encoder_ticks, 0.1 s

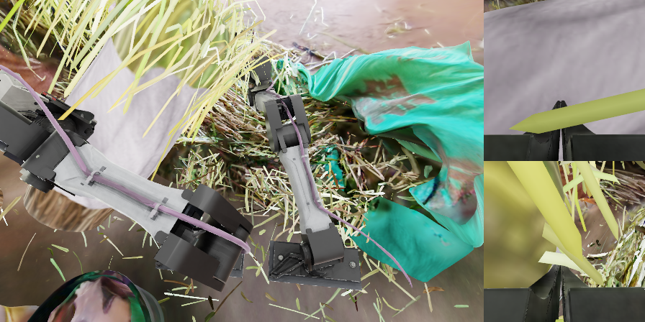R joints 19 168 127 70 -59 82, 532 213 245, 15 96 25, 58 12 -81, 0. L joints 69 64 61 -26 41 -9, 220 389 405, 86 37 -36, 51 -73 46, 0. Camera -85 2 842, 45 8 -89, 10 -99 -4
2265,3961,3495,2840,1378,2978,0,2830,2774,2740,1754,2519,1941,0

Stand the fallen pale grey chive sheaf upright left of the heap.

2281,3945,3527,2854,1331,3025,0,2830,2796,2740,1740,2524,1945,0
